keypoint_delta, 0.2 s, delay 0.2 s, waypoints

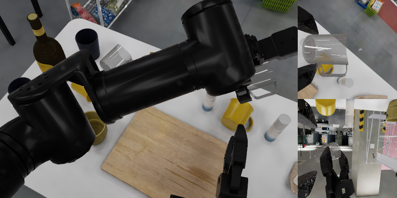R 206 649 303, 20 -15 97, -9 -99 -14, 92. L 227 631 424, 38 85 36, 24 29 -93, 65. Camera 837, 0 86 51, 100 0 0

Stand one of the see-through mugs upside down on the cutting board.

R475491519571485477499502502 L497499460495481553493511470
